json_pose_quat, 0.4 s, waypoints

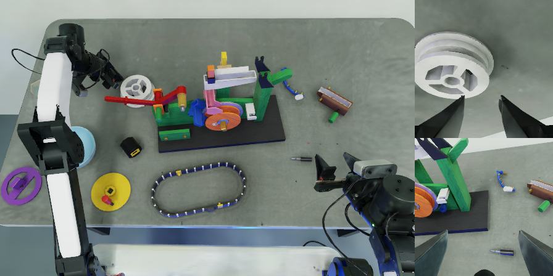R 255 -265 205, 87 24 -43, 16 -96 -22, 69. L 574 306 80, 35 -38 -86, 75 66 1, 35. Camera -2 7 851, 43 2 -90, 2 -100 -1
{"right": {"position": [0.255, -0.265, 0.205], "rotation": [0.137, -0.847, -0.012, -0.514], "gripper": 0.069}, "left": {"position": [0.574, 0.306, 0.080], "rotation": [0.246, 0.398, 0.878, -0.105], "gripper": 0.035}}

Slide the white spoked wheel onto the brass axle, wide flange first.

{"right": {"position": [0.243, -0.267, 0.202], "rotation": [0.154, -0.849, 0.015, -0.506], "gripper": 0.070}, "left": {"position": [0.574, 0.307, 0.078], "rotation": [0.242, 0.398, 0.879, -0.103], "gripper": 0.036}}
